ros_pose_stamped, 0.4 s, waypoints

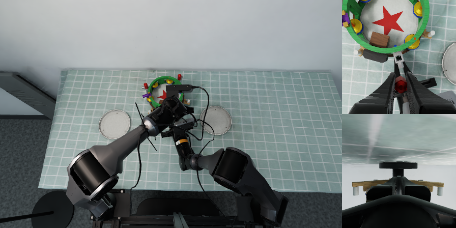R 357 51 42, 91 31 -27, -32 95 -1, 8. L 337 49 162, 37 2 -93, 5 -100 0, 15. Camera 36 50 851, 39 1 -92, 2 -100 0
right_pose: {position: {x: 0.3573, y: 0.0509, z: 0.0421}, orientation: {x: -0.132, y: 0.785, z: 0.095, w: 0.598}}
right_gripper: {position: 0.0084}
left_pose: {position: {x: 0.3370, y: 0.0488, z: 0.1621}, orientation: {x: -0.982, y: -0.024, z: -0.187, w: 0.005}}
left_gripper: {position: 0.0148}

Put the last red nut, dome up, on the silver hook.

right_pose: {position: {x: 0.3578, y: 0.0497, z: 0.0461}, orientation: {x: -0.126, y: 0.787, z: 0.096, w: 0.597}}
right_gripper: {position: 0.0000}
left_gripper: {position: 0.0000}
